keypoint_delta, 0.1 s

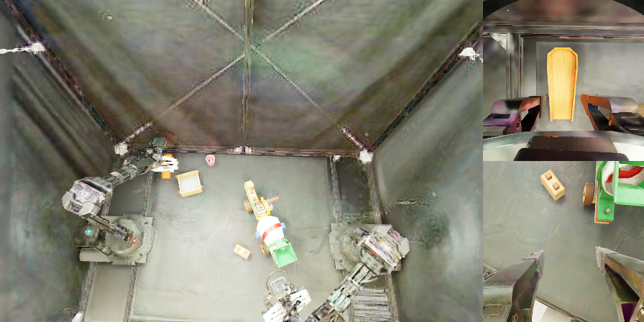R 124 1034 32, -26 80 54, 88 -3 47, 51. L -330 1205 551, 4 94 34, 100 -3 -3, 49. Camera 1244, 1 90 44, 100 -2 0

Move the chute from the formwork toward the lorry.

R500500500496500498504500502 L498505507505499501496500501
